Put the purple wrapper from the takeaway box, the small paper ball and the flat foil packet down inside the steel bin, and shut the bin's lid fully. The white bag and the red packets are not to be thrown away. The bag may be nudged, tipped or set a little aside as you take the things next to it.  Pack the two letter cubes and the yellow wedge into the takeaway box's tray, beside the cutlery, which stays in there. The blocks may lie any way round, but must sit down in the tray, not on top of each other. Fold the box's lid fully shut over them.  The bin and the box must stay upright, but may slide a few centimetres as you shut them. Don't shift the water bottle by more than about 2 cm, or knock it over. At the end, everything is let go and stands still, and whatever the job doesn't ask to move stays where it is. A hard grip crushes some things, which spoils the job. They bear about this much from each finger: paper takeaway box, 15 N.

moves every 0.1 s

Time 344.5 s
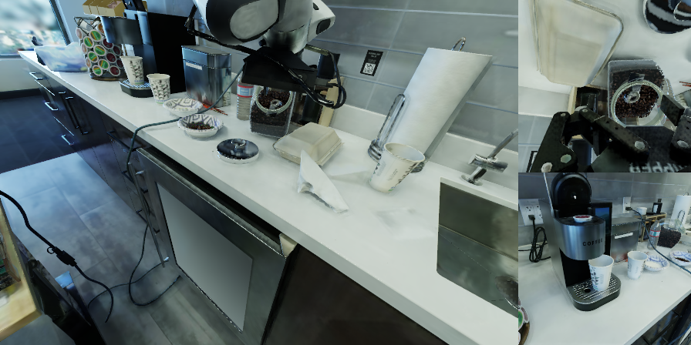C536 R522537396517577562404499528088e408478296

done
